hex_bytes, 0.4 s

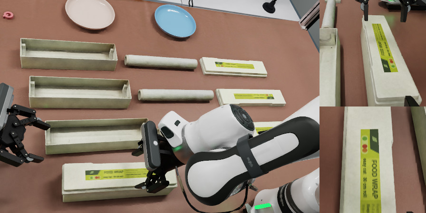R 186 769 287, -43 90 -6, -14 0 99, 88. L -58 748 324, 88 47 -2, 2 -8 -100, 89. Camera 892, 27 80 53, 95 -32 0

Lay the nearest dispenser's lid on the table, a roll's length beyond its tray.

8008008008008008000107A197A8D77CF6F8800000
